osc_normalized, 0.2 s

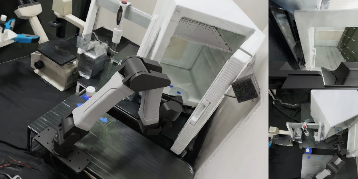R 452 -217 89, 95 29 -6, 6 1 100, 58. Camera -374 -297 685, 75 26 -60, 51 -82 27

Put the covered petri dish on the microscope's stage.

[0.076, 0.006, -0.024, 0.001, -0.012, -0.012, -0.56]
